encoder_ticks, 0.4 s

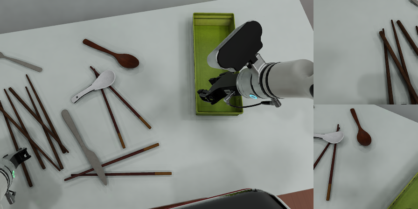R joints 20 98 -105 -111 39 82 8, 381 -153 134, 42 27 -87, 53 -85 0, 32. L joints -13 -87 131 99 -14 -63 -70, 361 316 37, 48 13 -87, 26 -97 -1, 27. Camera 110 33 781, 37 -9 -92, -24 -97 0
2277,3165,854,786,2489,2977,2134,32,1902,1054,3536,3178,1890,1335,1253,27

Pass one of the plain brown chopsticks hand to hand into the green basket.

2277,3165,854,786,2489,2977,2134,32,1893,1042,3539,3142,1890,1359,1258,28
